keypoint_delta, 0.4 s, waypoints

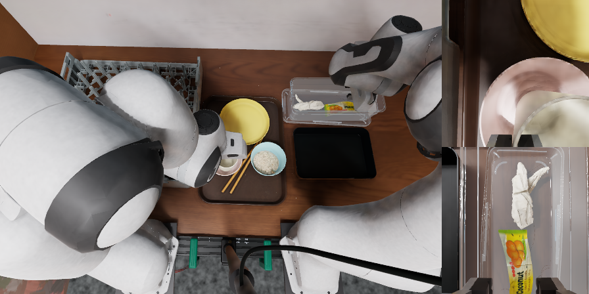R 423 762 458, -1 100 -1, 0 1 100, 31. L -16 824 246, 7 100 0, 100 -7 -1, 4. Camera 911, 0 95 32, 100 0 0

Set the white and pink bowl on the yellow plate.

R362500449479496481504504487 L486420503495501500504500500
